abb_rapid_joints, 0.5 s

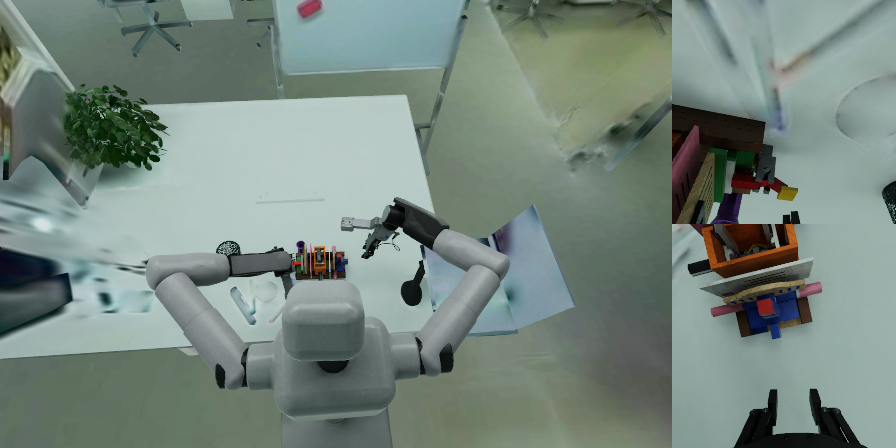R joints 88 47 -105 -88 45 43 48, 448 -144 109, 2 30 -95, 97 -25 -6, 31. L joints -99 40 129 -110 33 11 -55, 450 163 81, 48 7 -87, -23 97 -5, 0. Camera -170 4 1345, 51 -3 -86, -6 -100 0
T_ROB_R: MoveAbsJ [88.5,46.5,-105.5,-88.1,45.0,43.0,48.4], vmax, fine, tool0;
T_ROB_R: g_MoveTo 31.1;
T_ROB_L: MoveAbsJ [-98.7,39.7,128.8,-110.3,32.6,11.0,-55.3], vmax, fine, tool0;
T_ROB_L: g_MoveTo 0.0;

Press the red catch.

T_ROB_R: g_MoveTo 32.1;
T_ROB_L: MoveAbsJ [-97.1,39.0,129.1,-109.2,33.3,11.7,-54.6], vmax, fine, tool0;
